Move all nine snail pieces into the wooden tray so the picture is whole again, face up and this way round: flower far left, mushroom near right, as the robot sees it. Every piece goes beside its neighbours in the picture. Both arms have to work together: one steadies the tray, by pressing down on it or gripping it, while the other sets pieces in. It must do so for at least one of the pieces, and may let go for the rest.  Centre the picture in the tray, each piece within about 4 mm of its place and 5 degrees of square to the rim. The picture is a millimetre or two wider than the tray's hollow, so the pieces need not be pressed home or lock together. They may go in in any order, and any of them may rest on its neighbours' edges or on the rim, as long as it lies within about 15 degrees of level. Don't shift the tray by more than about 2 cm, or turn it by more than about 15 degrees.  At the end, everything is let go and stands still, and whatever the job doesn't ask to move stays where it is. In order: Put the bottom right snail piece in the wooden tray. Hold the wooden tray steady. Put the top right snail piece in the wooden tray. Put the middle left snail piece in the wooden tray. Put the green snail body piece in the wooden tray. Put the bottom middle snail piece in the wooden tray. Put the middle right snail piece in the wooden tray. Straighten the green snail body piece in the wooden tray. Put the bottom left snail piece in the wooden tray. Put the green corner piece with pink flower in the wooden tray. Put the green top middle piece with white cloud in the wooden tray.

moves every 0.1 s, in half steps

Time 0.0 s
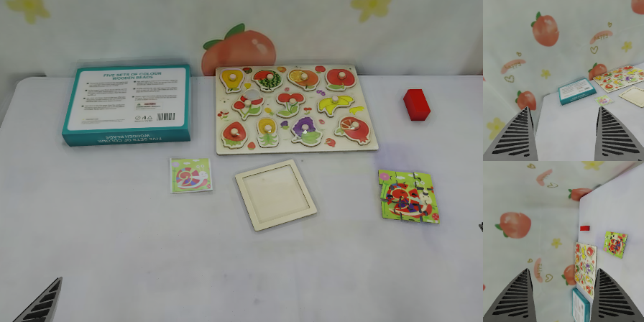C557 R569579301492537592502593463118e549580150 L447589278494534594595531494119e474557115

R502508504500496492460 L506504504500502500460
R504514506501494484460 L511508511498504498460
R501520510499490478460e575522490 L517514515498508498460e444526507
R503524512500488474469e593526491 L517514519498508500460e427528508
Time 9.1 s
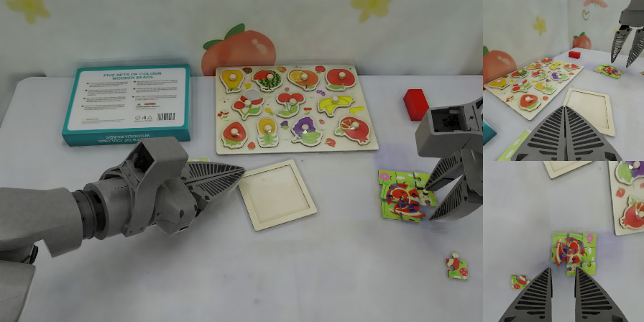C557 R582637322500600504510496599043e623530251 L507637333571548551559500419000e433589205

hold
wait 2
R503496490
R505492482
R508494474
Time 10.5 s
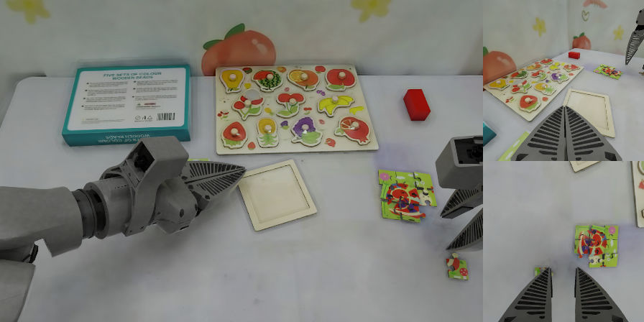C557 R585637310499600502510498599043e630529244 L507637333571548551558500419000e433589206

R507502480
R505502480
R505502480498502500500
R505500484
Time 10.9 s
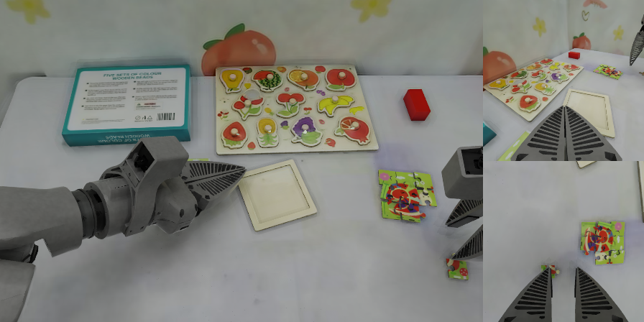C557 R587637306499600502512498599043e632529241 L507637333571548551558500419000e433589206

R503500484
R501500484
R503502488
R503504490
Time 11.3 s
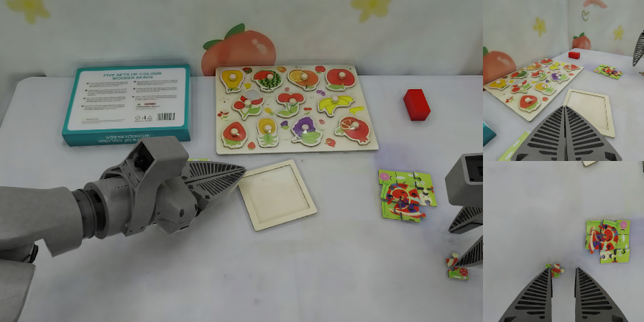C557 R587637304499600501512499599043e633529240 L507637333571548551558500419000e433589206

R503506490
R503506490
R503508488
R503508488498502500500
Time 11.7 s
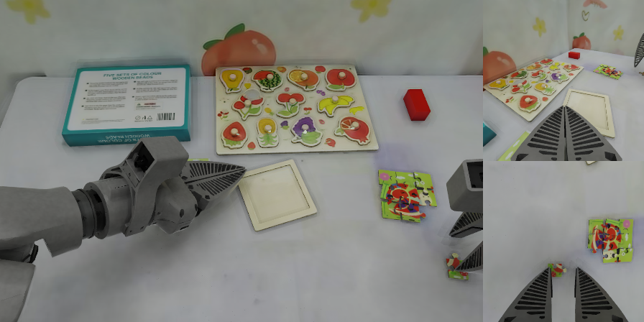C557 R587638303499600502512499599043e633529239 L507637333571548551558500419000e433589206

R503508488
R505506488
R505508486
R503508486
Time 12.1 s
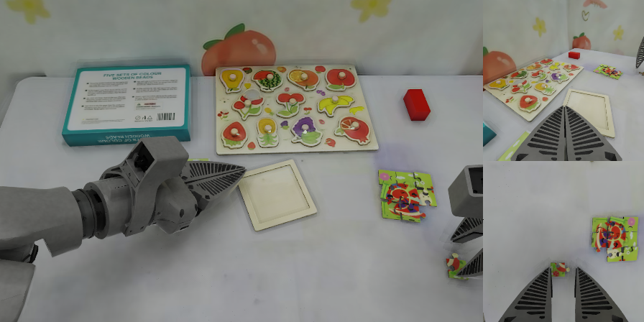C557 R588639301499600501513499599043e634530238 L507637333571548551558500419000e433589206

R503508488
R502504492
R500502494
R500502496
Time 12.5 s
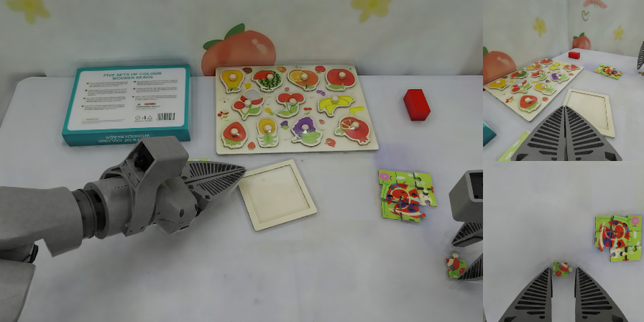C557 R588639300499600501513499599043e634530237 L507637333571548551558500419000e433589206

hold
hold
R500508498
R500516498500498498500
R498518498
